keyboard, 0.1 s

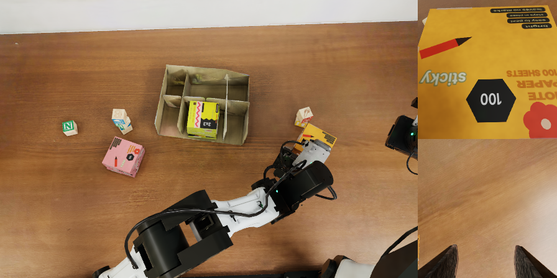R 434 717 278, 16 93 33, 89 0 -46, 44. L 251 837 276, 44 58 69, 84 0 -54, 78. Camera 899, 1 93 37, 100 -1 0

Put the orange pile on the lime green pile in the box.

L> d1 r18 w2 i1 q1 l1 x41
